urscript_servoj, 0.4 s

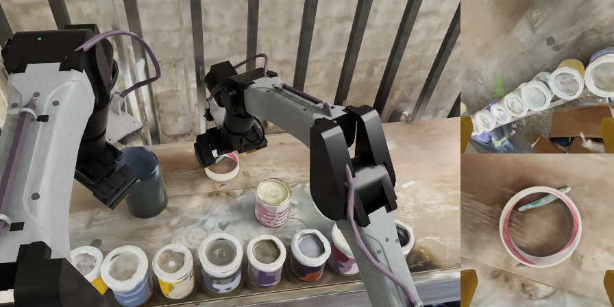R joints 16 135 121 -58 1 5, 514 -66 77, 31 8 -95, 19 -98 -2, 94. L joints -9 100 111 -88 -17 38, 350 203 258, 27 26 -93, -65 -66 -37, 94. Camera -73 84 679, 69 -18 -70, -26 -97 0
servoj([0.2776, 2.3542, 2.1196, -1.0156, 0.0186, 0.0827]) # right
rq_move(0) # right
servoj([-0.1593, 1.7408, 1.9355, -1.5364, -0.2920, 0.6580]) # left
rq_move(1) # left

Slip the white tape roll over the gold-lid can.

servoj([0.2869, 2.3883, 2.1386, -0.9744, 0.0320, 0.0870]) # right
servoj([-0.0289, 1.6155, 1.8516, -1.5029, -0.1278, 0.5042]) # left
rq_move(0) # left
